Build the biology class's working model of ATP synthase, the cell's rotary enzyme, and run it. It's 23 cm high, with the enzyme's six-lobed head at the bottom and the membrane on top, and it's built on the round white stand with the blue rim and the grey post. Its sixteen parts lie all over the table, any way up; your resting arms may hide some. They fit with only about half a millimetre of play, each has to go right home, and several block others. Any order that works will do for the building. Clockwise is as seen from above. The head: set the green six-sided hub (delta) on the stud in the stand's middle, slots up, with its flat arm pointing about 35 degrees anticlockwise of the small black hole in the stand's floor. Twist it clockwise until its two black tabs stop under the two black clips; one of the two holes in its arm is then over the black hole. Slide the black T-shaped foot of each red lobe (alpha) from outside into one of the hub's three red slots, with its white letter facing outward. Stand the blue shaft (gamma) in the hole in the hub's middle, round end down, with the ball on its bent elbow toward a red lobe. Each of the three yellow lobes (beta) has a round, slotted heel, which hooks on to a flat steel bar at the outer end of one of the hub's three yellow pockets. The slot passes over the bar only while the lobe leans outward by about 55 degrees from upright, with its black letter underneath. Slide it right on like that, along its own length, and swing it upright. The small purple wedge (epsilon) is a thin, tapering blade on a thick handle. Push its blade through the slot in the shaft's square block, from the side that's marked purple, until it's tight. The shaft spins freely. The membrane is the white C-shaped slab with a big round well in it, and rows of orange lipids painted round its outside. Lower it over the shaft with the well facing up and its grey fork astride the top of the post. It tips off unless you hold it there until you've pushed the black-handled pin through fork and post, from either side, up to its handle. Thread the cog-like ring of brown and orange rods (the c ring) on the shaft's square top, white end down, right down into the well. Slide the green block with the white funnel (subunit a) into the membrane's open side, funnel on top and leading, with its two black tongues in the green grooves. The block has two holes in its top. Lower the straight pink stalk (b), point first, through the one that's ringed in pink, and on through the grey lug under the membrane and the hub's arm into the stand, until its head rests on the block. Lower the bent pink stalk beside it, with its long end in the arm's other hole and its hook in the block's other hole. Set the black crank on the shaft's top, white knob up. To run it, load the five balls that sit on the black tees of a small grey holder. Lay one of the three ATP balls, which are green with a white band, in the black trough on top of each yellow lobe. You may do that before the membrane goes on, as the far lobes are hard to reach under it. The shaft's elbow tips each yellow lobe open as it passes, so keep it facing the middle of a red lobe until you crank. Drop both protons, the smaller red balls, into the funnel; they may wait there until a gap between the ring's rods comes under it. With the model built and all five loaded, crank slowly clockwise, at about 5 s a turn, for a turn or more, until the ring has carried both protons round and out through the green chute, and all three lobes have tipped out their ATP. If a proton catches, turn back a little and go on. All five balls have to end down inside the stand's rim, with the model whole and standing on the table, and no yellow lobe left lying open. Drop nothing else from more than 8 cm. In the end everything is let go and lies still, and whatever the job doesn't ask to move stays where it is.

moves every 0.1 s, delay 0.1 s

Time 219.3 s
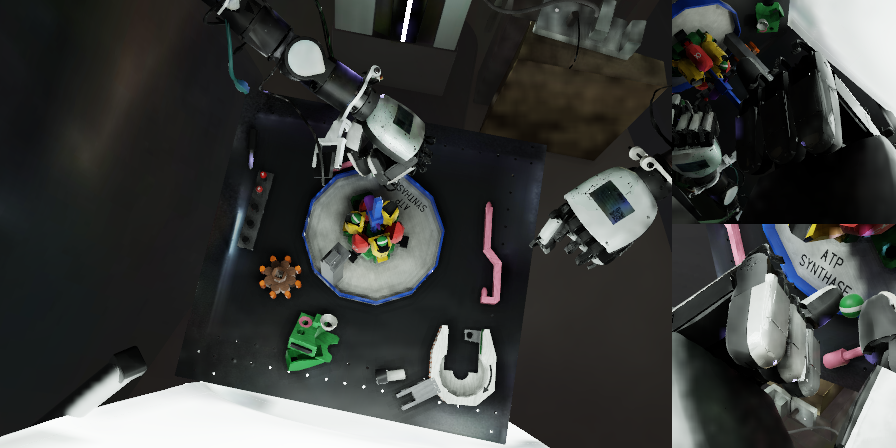C575 R522775342490597477409501542013 L580743312461589523423483439065

R540467484480522506490
R511481473484522507490
R488497464489521509490
R481507471495515507490
R483509482499509505490
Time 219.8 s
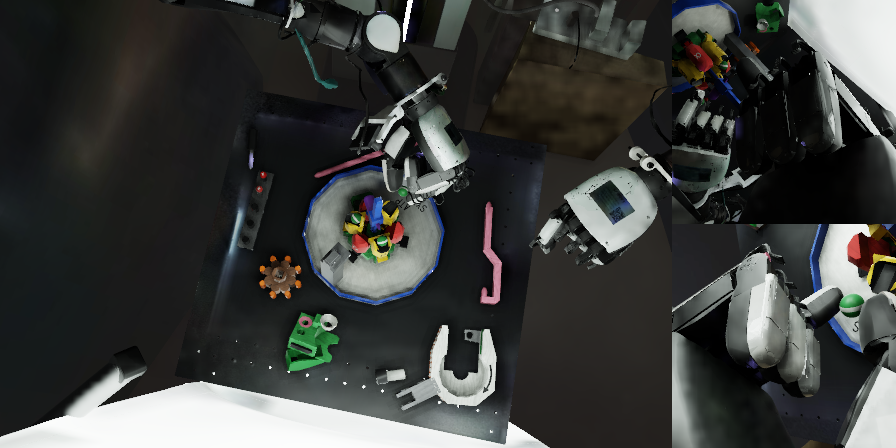C575 R524768329468587462428503569013 L580743312461589523423483439065

R493506493500503503490
R499503498
R501502500
hold
hold
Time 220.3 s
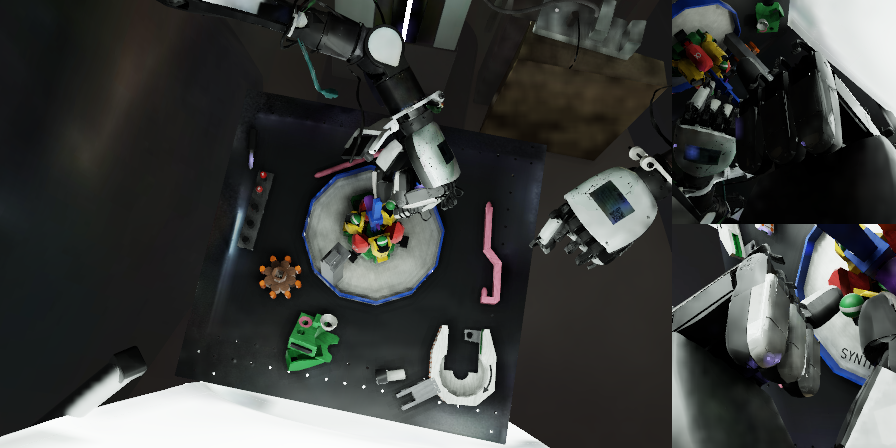C575 R523769327465586463429502571013 L580743312461589523423483439065

hold
R499504500
R498507500
R498509501
R498508500
R499506500
R500506500
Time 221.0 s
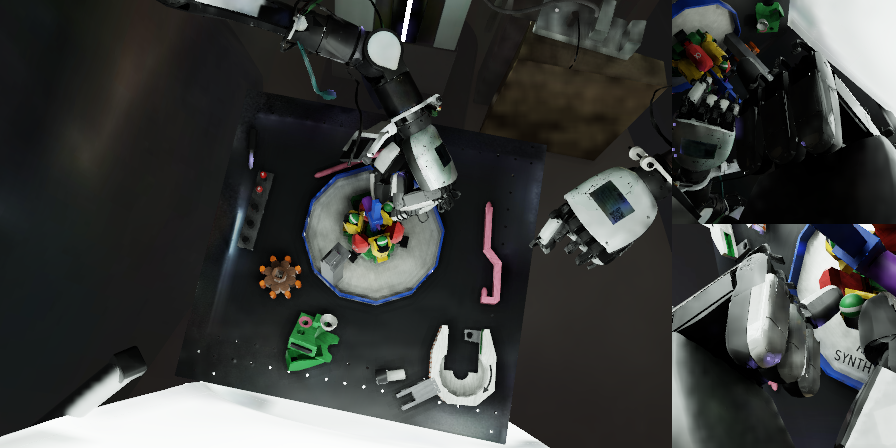C575 R522771327465586463430501571013 L580743312461589523423483439065

R501506500
R501505500
R501502500
hold
hold
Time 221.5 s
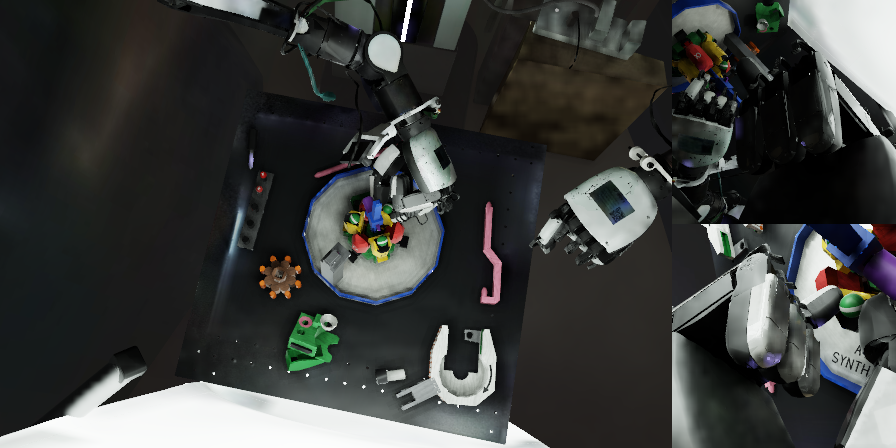C575 R522773327465586463429502571013 L580743312461589523423483439065

hold
R500501501500500500514
R500501501500500500514
R500501500500500500511
R500501500500500500507
R500500500500500500506
R499501500501500500505
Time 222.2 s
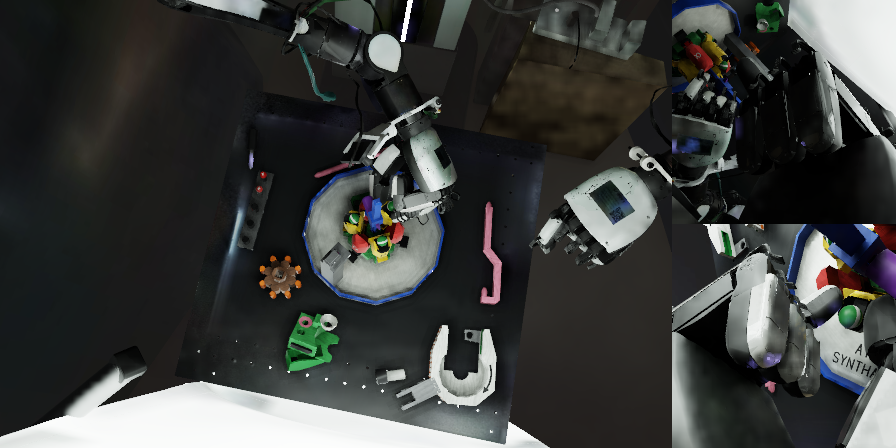C575 R522773327465586463429502571017 L580743312461589523423483439065

R499501500501500500505
hold
hold
hold
R501497501 L494500505507498504461
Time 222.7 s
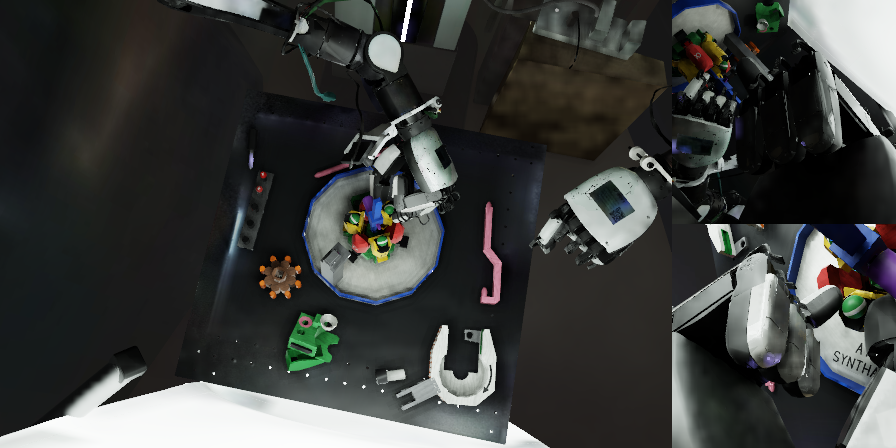C575 R522773327465586463429502570018 L580743312461589523423483439065

R501493501 L488499510515496508461
R503484503 L480496514525494513472
R505477505500500499500 L474494517531494516490
R510490517509501497500 L471490515534493517500
R513507528517502495500 L471489514536493516500
